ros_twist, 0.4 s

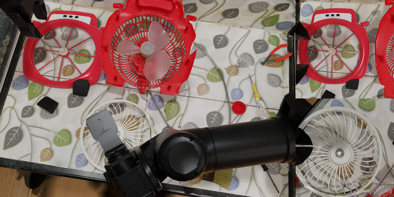R 225 60 61, 19 16 -97, 63 -78 0, 3. L 510 321 156, -1 0 -100, -100 -3 1, 46. Camera 161 -6 776, 31 5 -95, 15 -99 0

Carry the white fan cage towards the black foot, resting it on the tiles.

right_twist: {linear: {x: 0.011, y: 0.087, z: -0.023}, angular: {x: -0.01, y: 0.00, z: 0.08}}
right_gripper: {position: 0.000}
left_twist: {linear: {x: 0.000, y: 0.000, z: 0.000}, angular: {x: 0.00, y: 0.00, z: 0.00}}
left_gripper: {position: 0.047}
